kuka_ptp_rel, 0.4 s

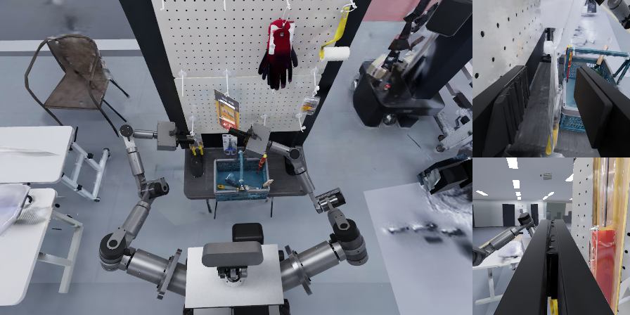R joints 142 -81 -91 -74 103 44 -60, 513 -11 491, 31 93 22, 95 -31 0, 0. L joints 14 89 -137 -57 -43 108 62, 583 192 347, 10 -93 -34, -99 -11 1, 39. Camera -119 -9 1399, 48 -2 -88, -4 -100 0

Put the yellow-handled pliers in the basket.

L: PTP_REL {A1 -0.02, A2 0.08, A3 0.01, A4 0.14, A5 0.17, A6 -0.29, A7 -0.05}
L: GRIP(0.0)
